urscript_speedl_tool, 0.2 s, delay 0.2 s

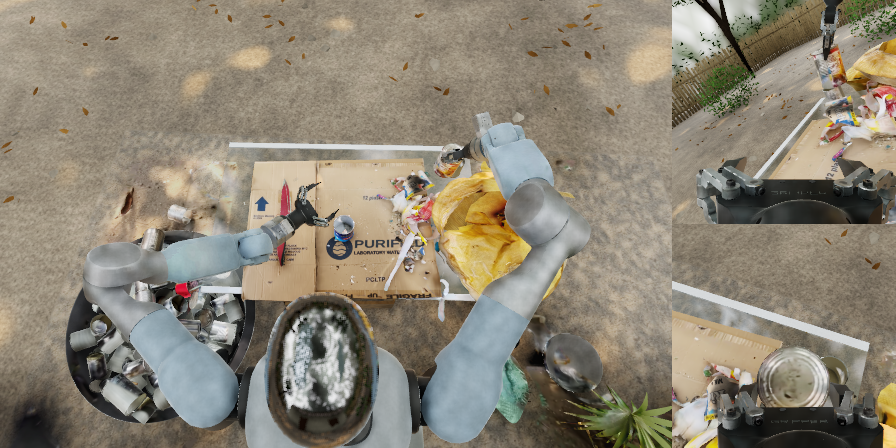R 351 1059 749, -15 87 47, 95 0 31, 74. L -42 1070 615, 68 26 69, 53 48 -70, 99. Camera 1692, -2 90 44, 100 2 0

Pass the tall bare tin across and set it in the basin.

speedl(in_tool([0.013, -0.010, -0.020, 0.03, 0.06, -0.01]), a=5) # right
rq_move(175) # right
speedl(in_tool([0.005, -0.008, 0.001, 0.06, 0.06, -0.01]), a=5) # left
rq_move(12) # left
